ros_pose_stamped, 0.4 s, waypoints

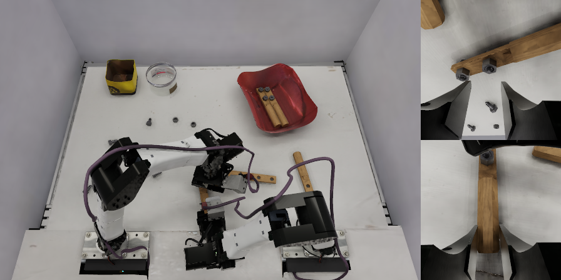R 90 21 21, 88 19 -43, 20 -98 -1, 27. L 201 43 61, 2 -3 -100, -96 28 -3, 42. Camera -164 18 978, 49 0 -87, -1 -100 0
right_pose: {position: {x: 0.0900, y: 0.0209, z: 0.0208}, orientation: {x: -0.843, y: -0.083, z: -0.529, w: 0.058}}
right_gripper: {position: 0.0272}
left_pose: {position: {x: 0.2014, y: 0.0434, z: 0.0608}, orientation: {x: 0.600, y: -0.800, z: 0.019, w: 0.003}}
left_gripper: {position: 0.0417}

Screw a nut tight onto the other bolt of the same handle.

right_pose: {position: {x: 0.0913, y: 0.0272, z: 0.0419}, orientation: {x: -0.843, y: -0.091, z: -0.527, w: 0.051}}
right_gripper: {position: 0.0000}
left_pose: {position: {x: 0.2097, y: 0.1021, z: 0.0751}, orientation: {x: 0.681, y: -0.721, z: 0.112, w: 0.064}}
left_gripper: {position: 0.0430}
